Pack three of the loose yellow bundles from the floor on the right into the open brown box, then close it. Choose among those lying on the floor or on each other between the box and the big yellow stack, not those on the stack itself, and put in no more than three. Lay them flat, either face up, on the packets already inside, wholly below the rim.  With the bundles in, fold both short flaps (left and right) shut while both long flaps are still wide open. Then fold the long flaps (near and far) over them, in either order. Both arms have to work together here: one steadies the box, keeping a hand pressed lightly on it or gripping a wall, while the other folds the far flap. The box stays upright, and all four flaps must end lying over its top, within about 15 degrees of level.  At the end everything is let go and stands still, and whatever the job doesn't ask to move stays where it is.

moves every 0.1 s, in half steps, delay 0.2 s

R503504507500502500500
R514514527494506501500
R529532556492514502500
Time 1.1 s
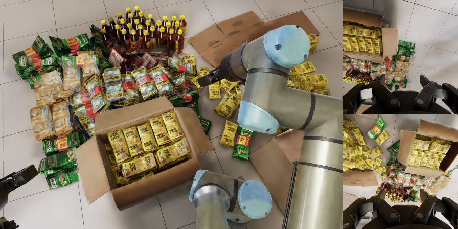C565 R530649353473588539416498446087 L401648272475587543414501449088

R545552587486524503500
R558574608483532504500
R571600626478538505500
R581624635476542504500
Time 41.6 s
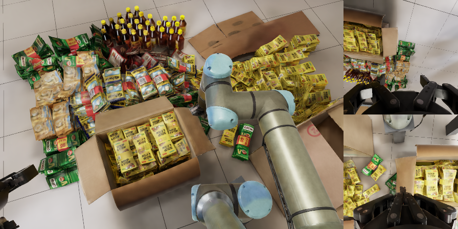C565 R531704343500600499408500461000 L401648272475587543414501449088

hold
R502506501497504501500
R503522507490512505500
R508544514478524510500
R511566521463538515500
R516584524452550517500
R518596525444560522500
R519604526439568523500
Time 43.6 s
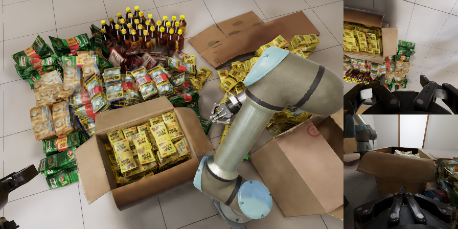C565 R542755357419538456452500588000 L401648272475587543414501449088

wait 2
L501506503498500499500
L500520512495498492500
L501544524486494484500
L499570537481490474500
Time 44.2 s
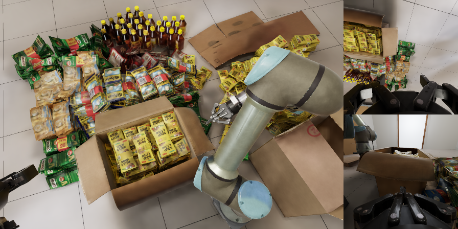C565 R542755357418537456453501588000 L402649273476587542414501449088

L498592546473488467500
L496612549471484459500
L496628549467478451500
L493644545465472446500
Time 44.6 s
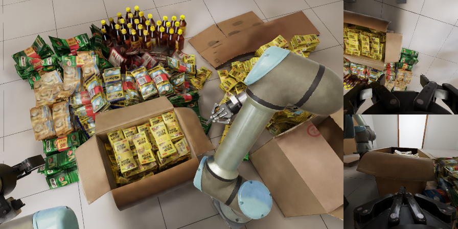C565 R542755357418537456453501588000 L401662279489595530418508444088

L491654541463468442500
L490662536463464437500
L487666529463458435500
L485668521464454433500
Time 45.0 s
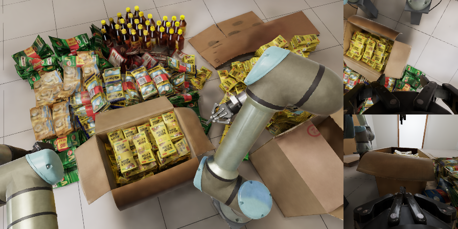C565 R542755357418537456453501588000 L400688287519598509434519428088

L483664516463452435500
L485658509466450437500
L483650504467450440500
L484640499471452444500
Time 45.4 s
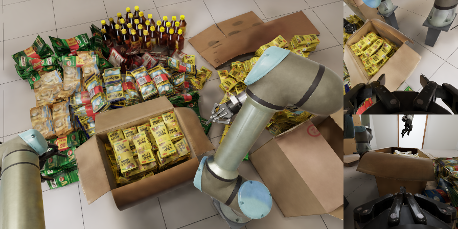C565 R542755357418537456453501588000 L398717291556583499466521408088

L484628495475456449500
L487612494478460456500
L488592493482466465500
L491568495485476474500
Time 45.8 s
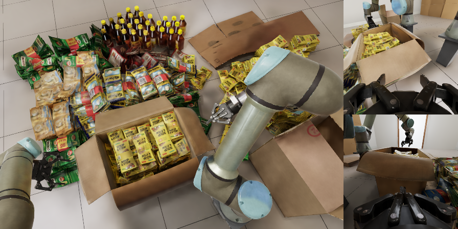C565 R542755357418537456453501588000 L395742291580559506500510400088

L494542494491486485500
L497518498495494492500
L498506499
hold
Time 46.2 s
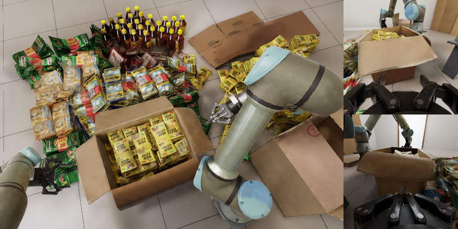C565 R542755357418537456453501588000 L393753290587548514515500401088

hold
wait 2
R489504495 L511506502500500500460
R480508490 L521512504500500500460
R472512485 L530516504500500500460
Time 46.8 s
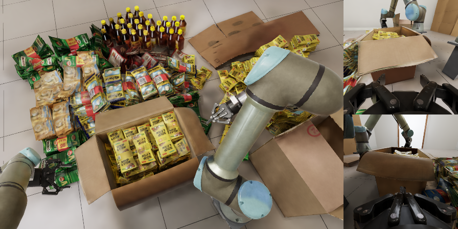C565 R542755357418537456453501588000 L393754290587547514516500401088

R473512483 L529514506500500500460
R472512485 L530514504500500500460
R472512485 L530514504500500500460
R472512485 L530514504502500501468
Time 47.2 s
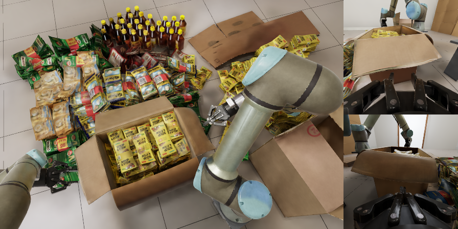C565 R538757354418538456453501588000 L398757291587547514516500401040

R473512483 L529512506502500501485
R491484495 L511480502500500500493
R511456505 L491448499
R525426513 L479416496500500504500
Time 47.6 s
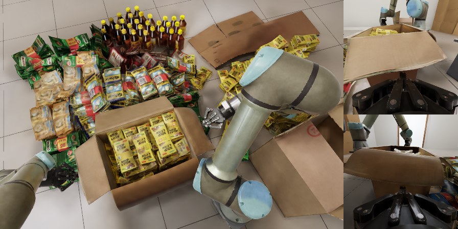C565 R533759352418538456453501588000 L403759292587547514516500401001

R525418513504500498500 L480410495501498510500
R515412507506500494500 L490404496499498513500
R507412504506500490500 L501404498498496515500
R493414496505502489500 L516406505498496515500
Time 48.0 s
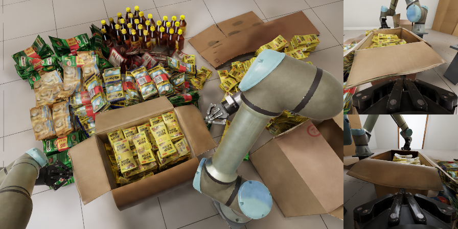C565 R536747353419538456452501588000 L400746291585550515517500401000

R484414492505500489500 L524408510498496515500
R472418488506500490500 L534414517499498513500
R466422486506500490500 L541418518496498514500
R458432484506500490500 L550426522497498512500
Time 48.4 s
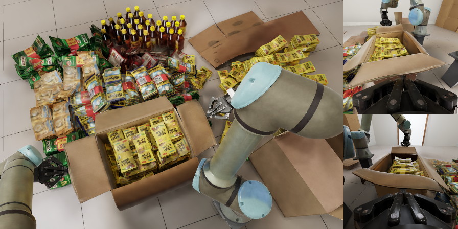C565 R535731353421545457453501588000 L403729292580558516519500402000

R452436480505500491500 L555430522496496514500
R458458481504500493500 L548454520498498511500
R467476485 L538472514499498509500
R475492487502500497500 L530490512
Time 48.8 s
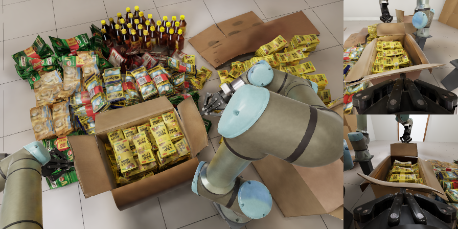C565 R527719350424551459453500588000 L411717296575564516521500402000

R474492489 L530488512500500504500
R474490489503500495500 L529488513500500504500
R479492492 L526490511
R479494489 L527494510500498504500
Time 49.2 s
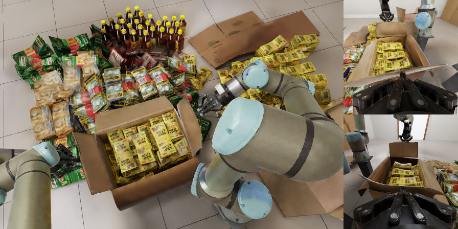C565 R522717348425553460453501588000 L417714298573567516522500402000

R479496489501500498500 L529498511500498504500
R472496488502500497500 L532498513499498506500
R474496489 L530500512
R472498488502500497500 L530500512499500506500
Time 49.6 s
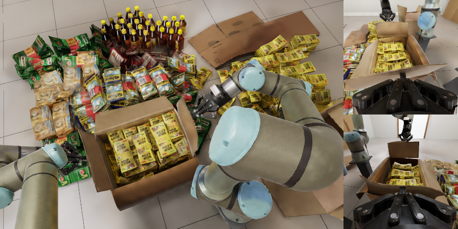C565 R518716346426555460453501588000 L422713300571569517523500403000

R482498491 L523500509
R480500490502500497500 L523502509
R479502492504500498500 L524506510500500504500
R472504488505500496500 L530508512
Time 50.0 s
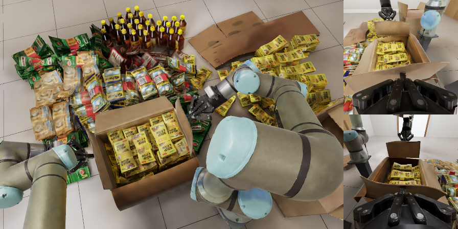C565 R514716344427556461453501588000 L426713303569571516523500403000

R474504489 L530510512499498506500
R475504487502500497500 L529508511499498506500
R476508490 L527512510499498506500
R474512489502500497500 L525514509499500506500
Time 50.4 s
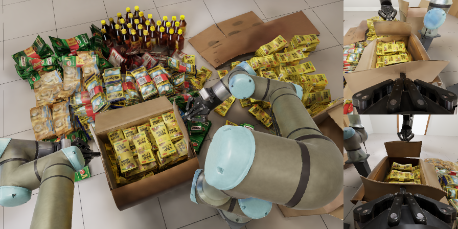C565 R510716343428558462453500588000 L431715304567572516524500403000

R474514489502500497500 L525518509500500504500
R475514487503500495500 L527520510499500506500
R480510490 L521516508
R480510490502500497500 L523514509499498506500
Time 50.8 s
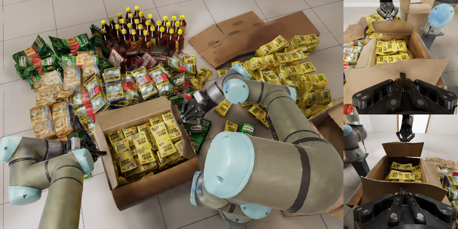C565 R505719340430560462453500588000 L436718307564575516525500403000

R479510492 L524512510
R476512490502500497500 L530512512499498506500
R476512490 L529510511
R484508492 L519508507
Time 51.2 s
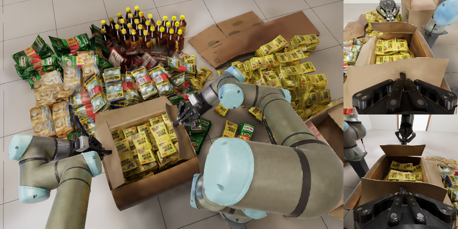C565 R502721339431562463453500588000 L440720308561577517526500403000

R485510493501500498500 L519508507501500503500
R485514493 L521514508
R480520490 L527518510
R480518490 L524518510
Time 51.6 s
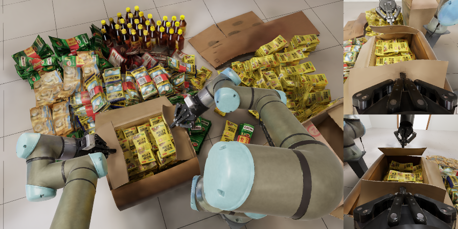C565 R499722338432563463453500588000 L444722310560578517526501404000

R482520491 L525520509
R484520492 L524524507
R484522492 L524526507
R486520492 L519524507
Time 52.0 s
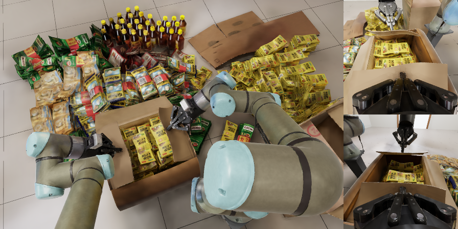C565 R495725336432564463453500588000 L448724312560578517526501404000

R486522492 L517526506
R488524493 L516528505
R489522495 L514526504
R493518496 L510520504
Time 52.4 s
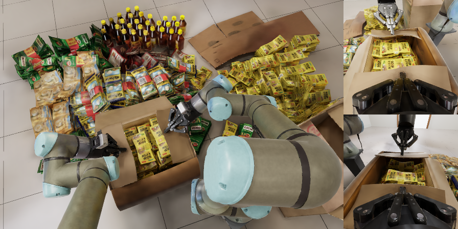C565 R493730335432564463453500588000 L452729313560578517526501404000

R495514497 L506518501
R497510498 L504512500
R498506499 L503508499
R510478525 L477478476
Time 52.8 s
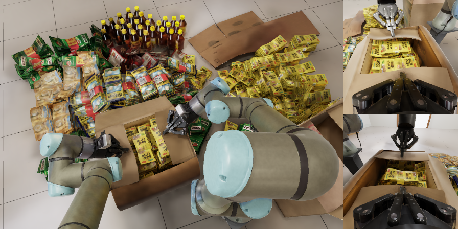C565 R491733334432564463453500588000 L453733314560578517526501404000

R521454550 L451456453
R530434573 L429434435
R531434571 L428434437
R530434573 L430432438
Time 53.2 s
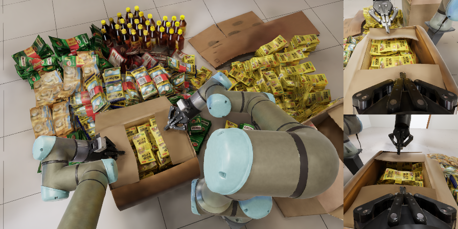C565 R493728340432563463453500588000 L448729309560579516526500404000

R530436573 L430432438
R530436573 L431432436
R531436571 L430432438
R521460546 L456458461
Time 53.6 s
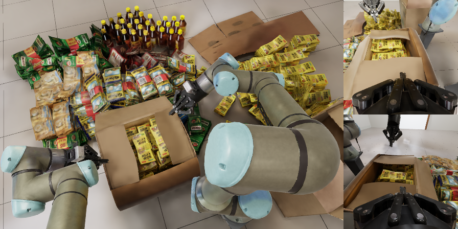C565 R498718351432563463453500588000 L437719299560578516526500404000

R509484520 L480480483
hold
hold
hold
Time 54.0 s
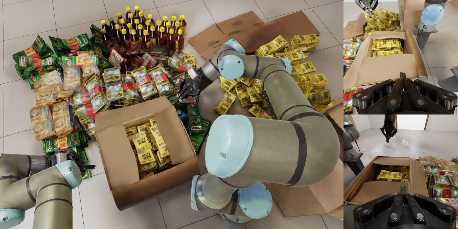C565 R502710360432564463453500588000 L428710291560578517526501404000

L500508500
L498530503500498500500
L496562507499496497500
L496592507501492494500
L498612503502490492500
L501622494502488492500
L508624484501490491500
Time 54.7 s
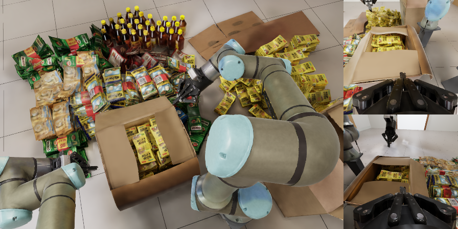C565 R502710360432563463453500588000 L428722292561577519529501404000

L512616472502490489500
L515602467504490490500
L517582466502490492500
L515560472501492494500
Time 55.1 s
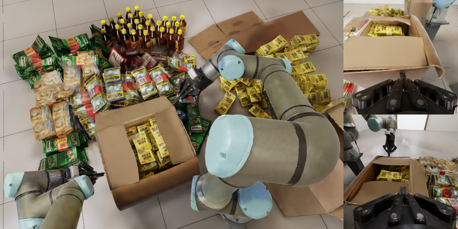C565 R502710360432563463453500588000 L429743289563573524535500406000

L512536481500496496500
L505516491
L502504497
hold
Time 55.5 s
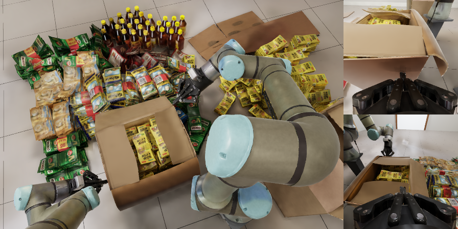C565 R502710360432563463453500588000 L431753285565571528539500408000

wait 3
L502500501
L503500502
L505500503
L506502501
L506502501
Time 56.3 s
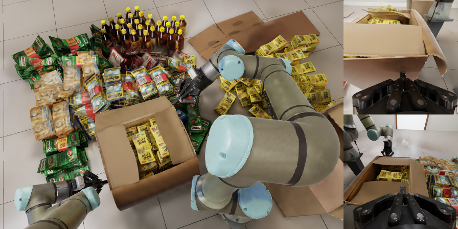C565 R502710360432564463453500588000 L432753285565571528539500408000

L504500500
L503500502
L503500502
L503500502
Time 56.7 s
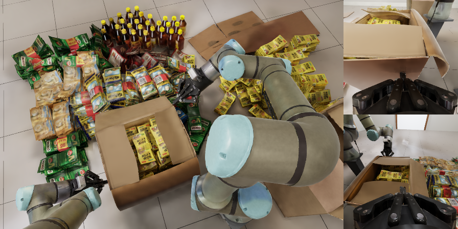C565 R502710360432564463453500588000 L432754285565571528539500408000

L504500500
L503500502
L503500502
L503500502
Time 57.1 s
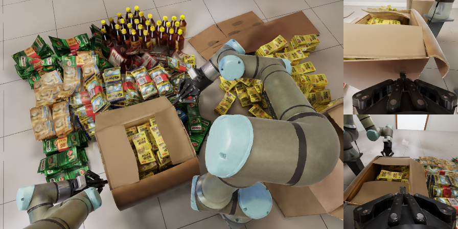C565 R502710360432564463453500588000 L433754285565571528539500408000

hold
L503500502
L503500502
L503500502
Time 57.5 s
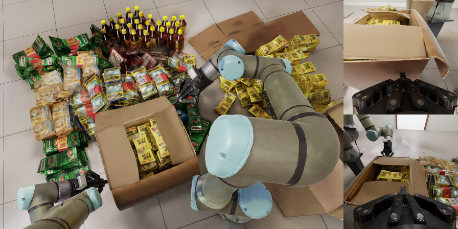C565 R502710360432564463453500588000 L433754285565571528539500408000

L500500500
hold
L498500499
hold
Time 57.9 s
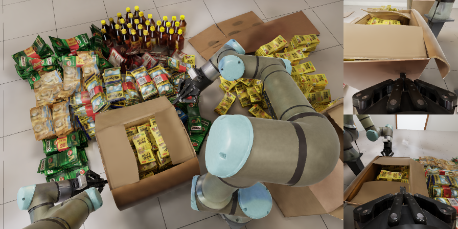C565 R502710360432564463453500588000 L433754285565571528539500408000

L500500500
L503500502
hold
hold
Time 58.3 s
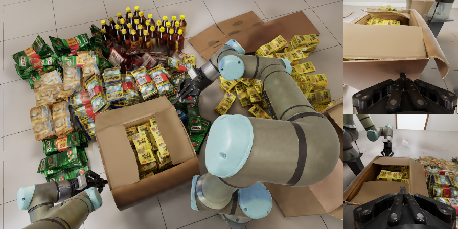C565 R502710360432564463453500588000 L433754285565571528539500408000

hold
hold
L503500499
L501500498
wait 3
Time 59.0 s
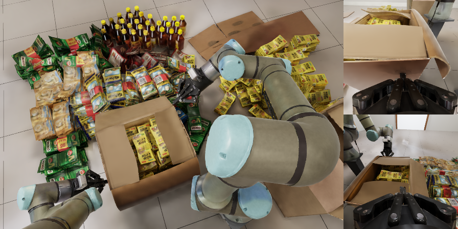C565 R502710360432564463453500588000 L433754285565571528539500408000

hold
R501510510
R501536533498504503500
R499576563495506509500
R500616584493508512500
R501644590492508516500
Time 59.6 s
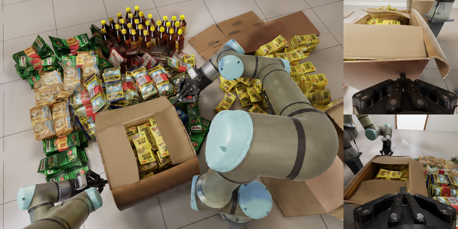C565 R502714363431563464454500589000 L433754285565571528539500408001

R501660583492508516500
R500658568492508516500
R499634547494508510500
R502590527496506507500
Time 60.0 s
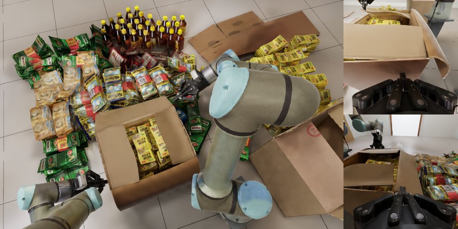C565 R502739378424554465458500591000 L433754285565571528539500408001

R500542512
R500514504
hold
hold
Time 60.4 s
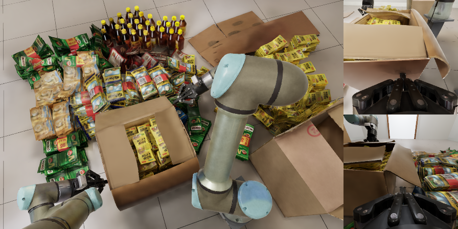C565 R502753383420550466461500592000 L433754285565571528539500408001

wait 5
R490506496
R482512491
R472516488
R473516486
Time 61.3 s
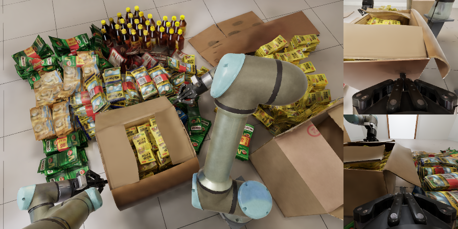C565 R502754383420550466461500592000 L433754285565571528539500408001

R473516486
R475518487
R473518486
R474516489
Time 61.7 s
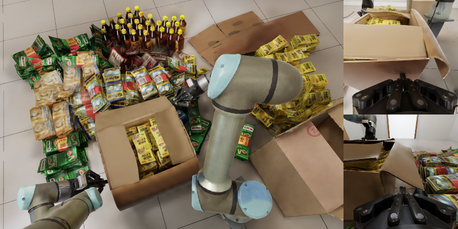C565 R497757381420550466461500592000 L433754285565571528539500408001

R476492509
R477470533
R481434542
R484412537
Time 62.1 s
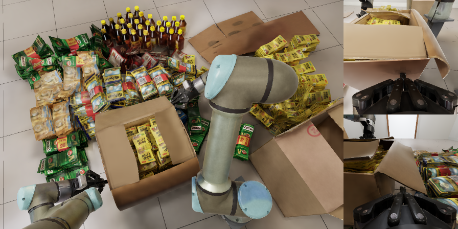C565 R492758381420550466461501592000 L433754285565571528539500408001

R493396515
R501396498501496498500
R513404471502494497500
R522414457503494495500
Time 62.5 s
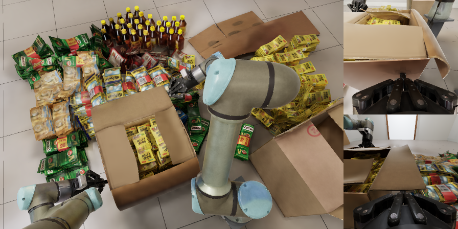C565 R489743386420550466461501592000 L433754285565571528539500408001

R521444454502496497500
R518468464
R513486471501498498500
R513484471
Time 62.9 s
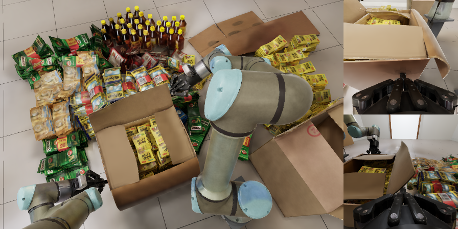C565 R492730380423552464458501591000 L433754285565571528539500408001

R511486479
R511488479501498498500
R512490477
R514488469502498497500
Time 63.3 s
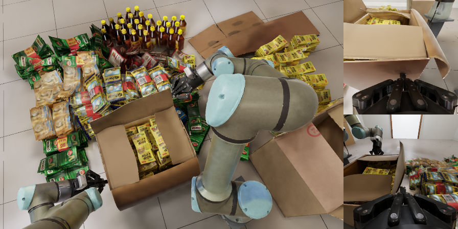C565 R494728375423553463457501590000 L433754285565571528539500408001

R513488471
R513492471501498498500
R515496472501498498500
R514498469
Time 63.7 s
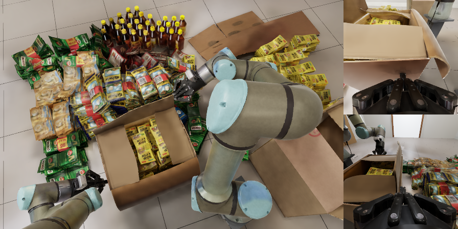C565 R496726370425554463456501590000 L433754285565571528539500408001

R512498472501498498500
R511500474
R511500471501498498500
R511500467
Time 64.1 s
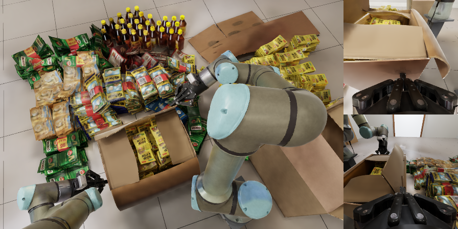C565 R498726366425555462455501589000 L433754285565571528539500408001

R512500470504498498500
R512504470
R512506470
R510508469501498498500
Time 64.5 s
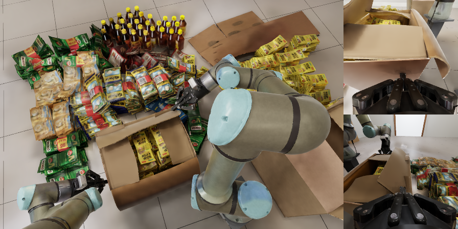C565 R500726360426556462454501589000 L433754285565571528539500408001

R512508470
R511512471
R512516472
R511518474
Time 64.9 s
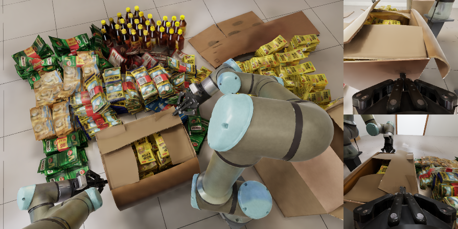C565 R502728354427557461453500588000 L433754285565571528539500408001

R509512482
R506510487
R504512493
R504510493
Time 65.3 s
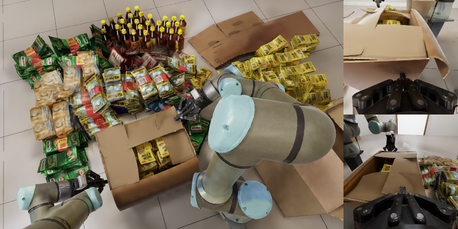C565 R503731350427557461453500588000 L433754285565571528539500408001

R502506497
R481472516504500490500
R459442536510500480500
R443416554514500473540
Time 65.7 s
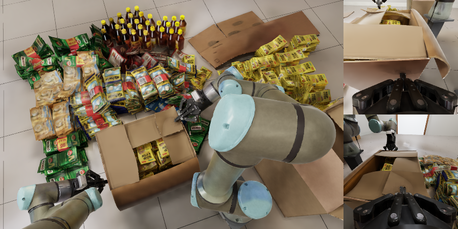C565 R503732350428557462453500588000 L433754285565571528539500408001

R444414552516500474540
R444414552513500475540
R442414551513500475540
R442416551513500475540
